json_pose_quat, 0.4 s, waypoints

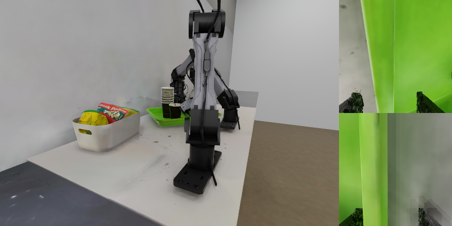R 343 -362 22, -14 45 -88, 67 -61 -42, 40. L 137 -183 48, 11 -46 -88, 67 -62 40, 40. Camera -113 624 265, 45 -86 -24, -88 -47 1
{"right": {"position": [0.343, -0.362, 0.022], "rotation": [0.241, -0.898, -0.368, -0.019], "gripper": 0.040}, "left": {"position": [0.137, -0.183, 0.048], "rotation": [0.239, 0.899, 0.365, -0.036], "gripper": 0.040}}

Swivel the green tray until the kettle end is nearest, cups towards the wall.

{"right": {"position": [0.341, -0.360, 0.026], "rotation": [0.231, -0.901, -0.367, -0.027], "gripper": 0.030}, "left": {"position": [0.144, -0.176, 0.027], "rotation": [0.218, 0.903, 0.370, -0.022], "gripper": 0.030}}
